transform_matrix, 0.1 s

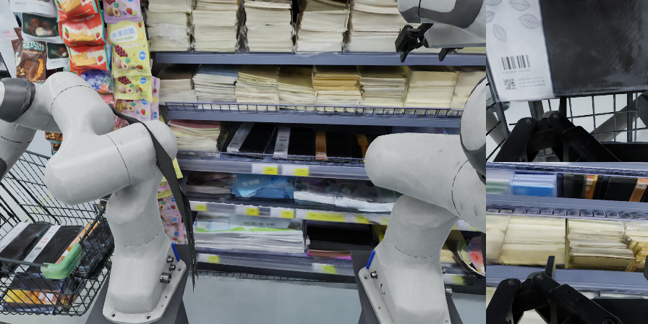R 352 -367 420, 51 -2 -86, 0 100 -2, 88. L 82 898 -171, 0 -12 -99, -20 -97 11, 72. Camera -527 -11 732, 81 10 -58, 9 -100 -5
right matrix: -0.858 0.000 0.514 0.352 -0.009 1.000 -0.016 -0.367 -0.513 -0.018 -0.858 0.420; gripper: 0.088
left matrix: 0.979 -0.204 -0.004 0.082 -0.203 -0.972 -0.116 0.898 0.019 0.114 -0.993 -0.171; gripper: 0.072

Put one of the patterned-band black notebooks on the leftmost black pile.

left matrix: 0.981 -0.193 0.023 0.111 -0.189 -0.973 -0.131 0.896 0.048 0.124 -0.991 -0.178; gripper: 0.076
